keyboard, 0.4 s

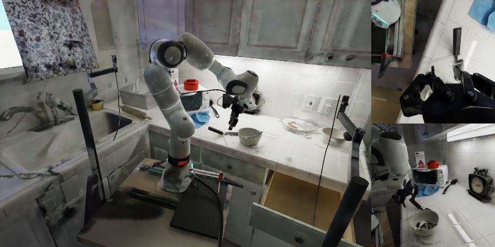R 270 562 1111, -20 96 17, 16 -13 98, 56. Camera 676, 0 44 90, 100 0 0

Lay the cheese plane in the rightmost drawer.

> a17 f6 w43 k3 q5 l5
